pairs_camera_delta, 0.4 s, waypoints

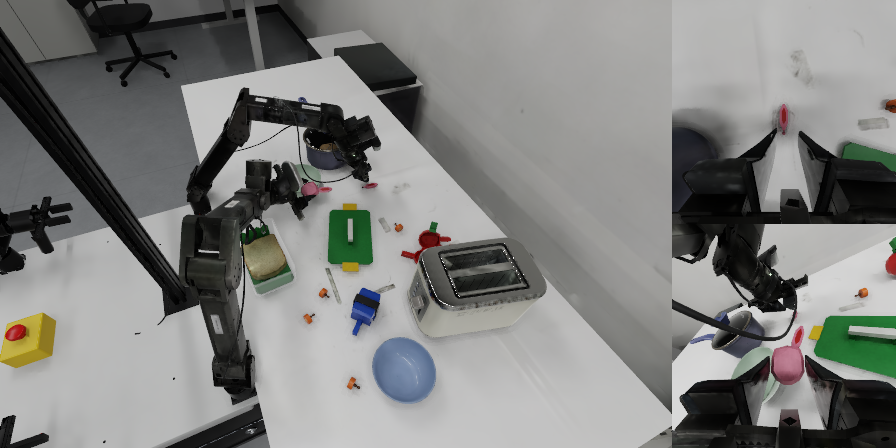R -79 -99 963, 65 -18 74, 44 88 -17, 44. L 92 -154 1080, 40 50 77, 27 74 -62, 29. Camera 798, 0 -63 -78

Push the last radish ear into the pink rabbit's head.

R: position x=+6 y=-7 z=-5 rotation rx=+12.7 ry=-8.7 rz=+5.7 grip=-44 | L: position x=+6 y=-3 z=+3 rotation rx=+1.0 ry=+0.8 rz=-0.5 grip=+1
